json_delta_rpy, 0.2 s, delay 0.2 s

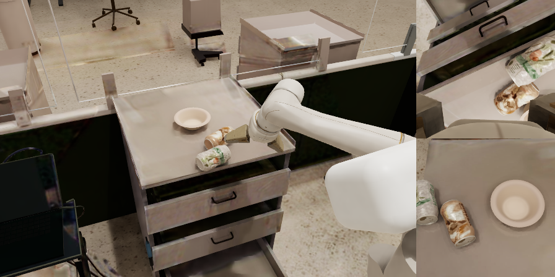R 614 -35 880, 44 3 -90, 39 89 22, 163. Camera -124 418 1554, 74 -30 -60, -38 -93 0

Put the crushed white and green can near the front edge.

{"arm": {"position": {"x": 27.7, "y": 27.9, "z": -5.1}, "rotation": {"roll": -4.7, "pitch": -2.3, "yaw": 10.2}, "grip": 0.97}}
